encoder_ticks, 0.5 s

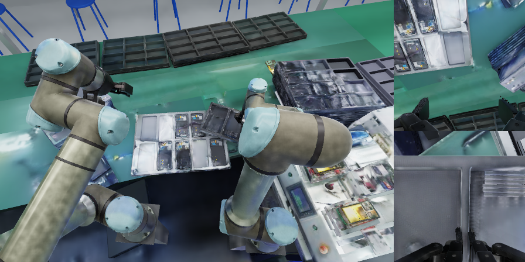R joints 82 -74 118 -134 -91 9, 511 -206 44, 0 0 -100, 28 96 0, 9. L joints 73 -127 112 -103 -82 -14, 371 331 421, 47 1 -88, 0 100 1, 88. Camera -115 10 976, 53 3 -85, 7 -100 0
2985,1203,3387,524,1016,2155,9,2874,605,3327,875,1114,1884,88

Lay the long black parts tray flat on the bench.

2980,1243,3332,539,1015,2307,0,2874,605,3327,875,1114,1884,88
